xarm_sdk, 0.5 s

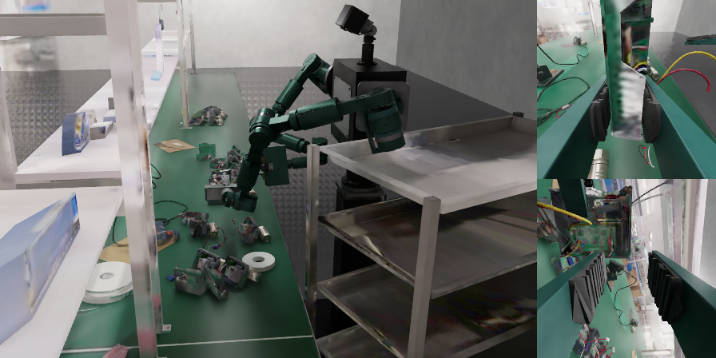R 366 -142 232, 100 -2 -9, 9 -23 97, 34. L 445 -79 185, 2 -97 -23, -100 -2 -1, 22. Camera 473 1775 891, -10 -93 -34, -99 10 0
right.set_servo_cartesian([366.1, -142.0, 232.1, 95.4, -13.2, 87.7])
right.set_gripper_position(365)
left.set_servo_cartesian([444.6, -79.0, 184.7, -177.9, -76.8, -90.8])
left.set_gripper_position(231)

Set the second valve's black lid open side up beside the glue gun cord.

right.set_servo_cartesian([356.3, -123.8, 235.7, 90.4, -15.1, 89.2])
right.set_gripper_position(352)
left.set_servo_cartesian([444.6, -79.0, 184.6, -178.0, -76.8, -90.7])
left.set_gripper_position(0)
